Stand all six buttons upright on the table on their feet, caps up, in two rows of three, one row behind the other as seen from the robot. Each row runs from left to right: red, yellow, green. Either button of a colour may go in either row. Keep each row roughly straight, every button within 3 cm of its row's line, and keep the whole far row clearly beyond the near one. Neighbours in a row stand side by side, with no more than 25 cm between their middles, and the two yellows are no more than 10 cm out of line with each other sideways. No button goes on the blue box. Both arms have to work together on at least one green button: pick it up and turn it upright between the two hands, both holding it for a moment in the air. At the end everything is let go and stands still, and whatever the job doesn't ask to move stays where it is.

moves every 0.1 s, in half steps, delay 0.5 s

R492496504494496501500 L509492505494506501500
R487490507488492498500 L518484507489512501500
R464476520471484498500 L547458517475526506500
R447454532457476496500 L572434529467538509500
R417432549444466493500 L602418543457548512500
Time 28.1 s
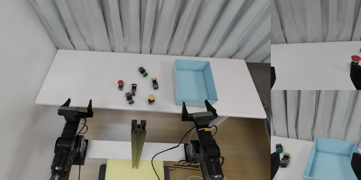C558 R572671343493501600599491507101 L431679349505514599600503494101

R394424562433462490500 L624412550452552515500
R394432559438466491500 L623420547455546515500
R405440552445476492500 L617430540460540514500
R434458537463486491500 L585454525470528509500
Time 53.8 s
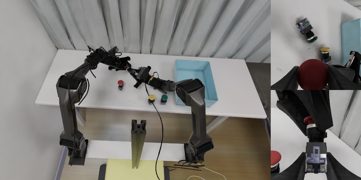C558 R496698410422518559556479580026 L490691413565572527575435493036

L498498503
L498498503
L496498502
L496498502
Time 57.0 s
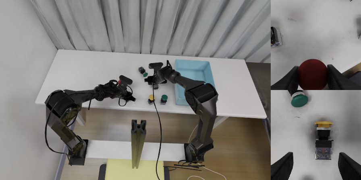C558 R532711400490592539599504515064 L488709374525588540587498450036

R505506494 L509518505504508501490
R501504496 L507512503504508501490
R501504496 L505508504503506502490
R501504496
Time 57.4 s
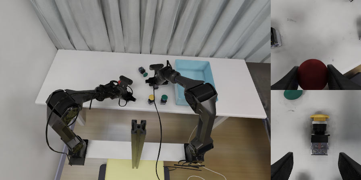C558 R535714398494594534599501513064 L489709374525588541587498450036

hold
hold
hold
hold
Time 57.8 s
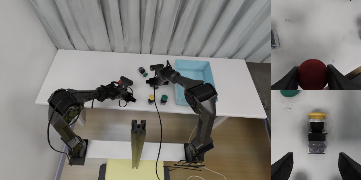C558 R535714397495594533599500514064 L489711375526587541585499448036

hold
R498498503
hold
R497514513 L500508500
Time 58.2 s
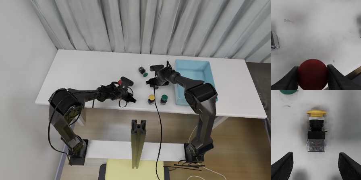C558 R536715397495594533599500514064 L489712375526587541585500447036

R495530522 L500520500
R495546529 L500524500
R495554535503502502500 L498526499
R496544530 L498518496498498499514
R496534527 L498512496
R497518520 L498506496498498499534
R498506519 L494506495497498500523
R499498514504502501492 L494506495497498500511
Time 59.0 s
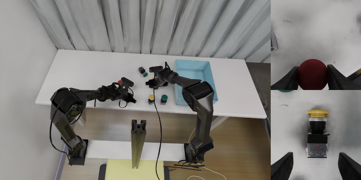C558 R535723399495595532599500515064 L490715375526587542584501446037

R500494513504502501491 L492506494
R498494512504502501460 L490490490
R498494512503502502460 L487474484
R498494509503502502470 L490442503498492496500
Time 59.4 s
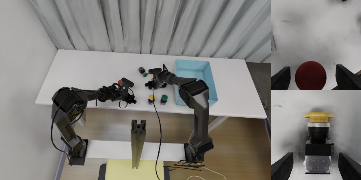C558 R535728401495595532599500515064 L490715375527587542584500446071

R498494509503502502479 L493418518493488492500
R498486509503502502479 L509404553488486480500
R499476507502502501479 L525396581482486471500
R499450507507500503490 L543394603475496452500
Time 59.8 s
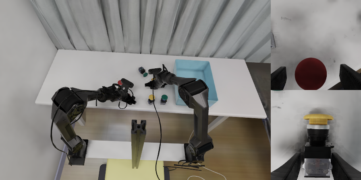C558 R535728402496594533599499515034 L490714374527587542584499446071

R501424506512496504490 L557400615466506437500
R499388507532486508490 L569416609469520424493
R501368506551476510490 L579426599475526416493
R479382507566464514490 L569442568485526429500
